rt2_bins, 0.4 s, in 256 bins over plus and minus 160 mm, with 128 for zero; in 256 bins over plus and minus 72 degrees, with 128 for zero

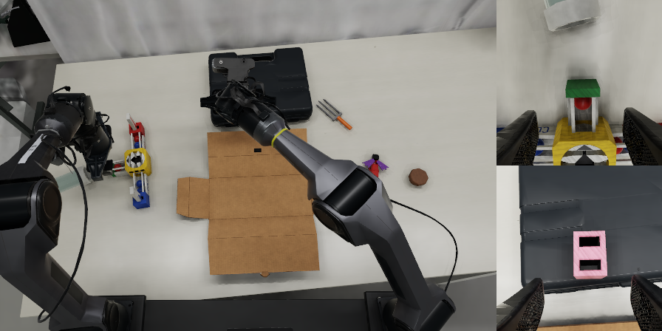R 476 27 139, 56 -1 -83, -1 -100 0, 63. L 359 350 83, -1 7 -100, 99 16 0, 62. Camera -2 1 868, 39 1 -92, -1 -100 -2

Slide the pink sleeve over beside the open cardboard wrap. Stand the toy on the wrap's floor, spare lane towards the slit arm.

0 146 125 107 128 128 128 95 128 130 97 128 128 128 101
